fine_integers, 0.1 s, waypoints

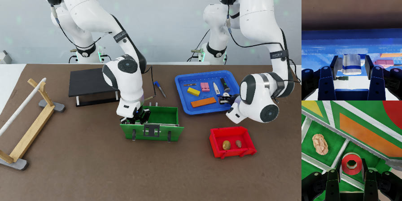R 584 -72 34, 15 7 -99, 44 -90 0, 36. L 405 379 28, -74 -7 -67, 10 -100 0, 48. Camera 1034 -25 847, -60 1 -80, 1 100 1
58444,-7209,3420,-30140,-6905,-2585,3564,40464,37932,2756,28375,1416,-12543,4814

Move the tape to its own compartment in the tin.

58365,-7319,3440,-30133,-7003,-2613,119,40274,38009,2869,28284,1424,-12687,4831
